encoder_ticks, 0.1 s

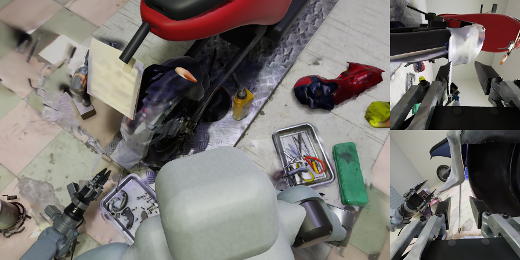R joints -68 57 -15 101 47 11 -16, 368 87 318, 57 82 -1, 71 -50 -49, 31. L joints 61 -23 26 -78 -122 24 74, 379 253 349, 57 -80 20, -9 19 98, 36. Camera -63 55 1443, 42 -13 -90, -29 -96 0
1269,2695,1872,3194,2582,2173,1861,31,2740,1787,2342,1166,659,2319,2887,36

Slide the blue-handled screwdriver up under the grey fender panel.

1270,2696,1869,3195,2583,2172,1855,32,2740,1786,2341,1165,659,2320,2888,36
